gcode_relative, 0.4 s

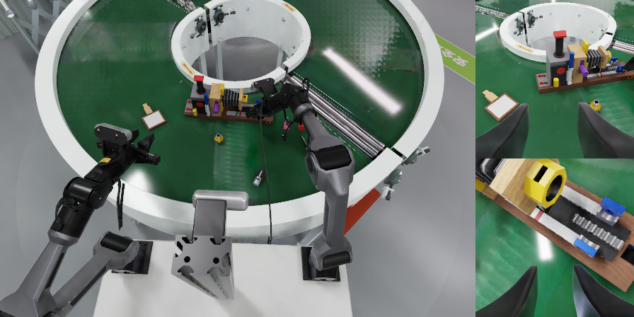R 485 -92 94, 32 41 -85, 53 -83 -20, 29. L 254 224 281, 89 -25 -38, -27 -96 1, 40. Camera -145 -39 921, 47 1 -88, 4 -100 1

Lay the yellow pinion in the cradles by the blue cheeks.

T1 G91 G1 X-28.6 Y49.8 Z-3.0 A-2.9 B-2.8 C15.2 S47.8
T2 G91 G1 X0.0 Y0.0 Z0.0 A0.0 B0.0 C0.0 S41.4
